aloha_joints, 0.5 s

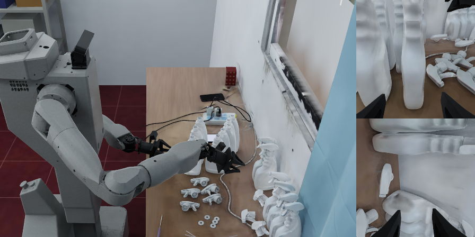R joints -70 -47 85 93 7 -40 20, 776 -169 187, 85 9 -52, 52 5 85, 36. L joints -9 28 -42 -122 17 10 -37, 461 23 102, 98 -20 -10, -20 -98 0, 63. Torso joints -370. Base. Camera 541 -1578 1404, -2 83 -56, 100 2 0
[-0.156, 0.485, -0.726, -2.122, 0.304, 0.175, -0.653, 0.70, -1.220, -0.821, 1.477, 1.615, 0.127, -0.693, 0.351, 0.40, -0.370, 0.000, 0.000, 0.000]

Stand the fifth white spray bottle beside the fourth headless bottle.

done
